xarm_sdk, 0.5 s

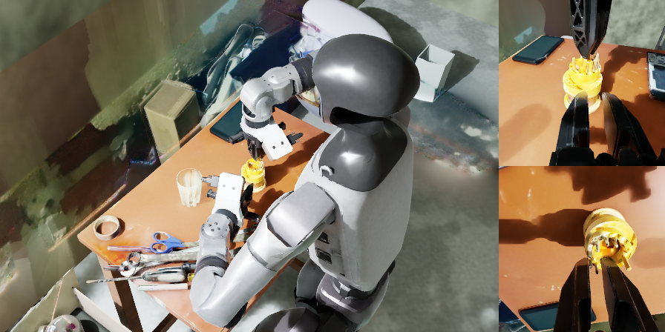R 248 -94 80, 1 -4 -100, 32 95 -4, 10. L 223 -22 69, 26 -94 -21, -96 -27 1, 12. Camera -278 606 1049, 41 -52 -75, -79 -61 -1
right.set_servo_cartesian([247.6, -94.2, 80.3, -177.7, 1.1, 161.5])
right.set_gripper_position(102)
left.set_servo_cartesian([223.3, -21.9, 69.4, 177.7, -78.1, -72.1])
left.set_gripper_position(125)

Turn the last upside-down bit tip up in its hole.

right.set_servo_cartesian([248.1, -93.9, 92.2, -177.9, 1.0, 161.7])
right.set_gripper_position(90)
left.set_servo_cartesian([223.1, -21.9, 69.4, 177.7, -78.1, -72.1])
left.set_gripper_position(120)
